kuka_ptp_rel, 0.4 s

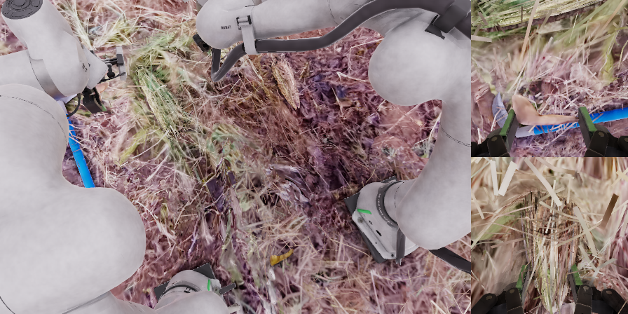R joints 6 38 17 -94 -11 130 19, 638 -58 91, -2 4 -100, 19 -98 -4, 55. L joints -1 20 -1 -112 5 130 95, 602 311 144, -4 7 -100, -99 14 5, 77. Camera 143 103 933, 18 -8 -98, -41 -91 0

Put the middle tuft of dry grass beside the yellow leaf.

R: PTP_REL {A1 0.29, A2 0.65, A3 -0.30, A4 0.05, A5 -0.43, A6 0.55, A7 0.42}
R: GRIP(54.5)
L: PTP_REL {A1 -6.81, A2 -10.24, A3 -3.57, A4 -12.50, A5 2.84, A6 1.67, A7 -18.87}
L: GRIP(66.9)
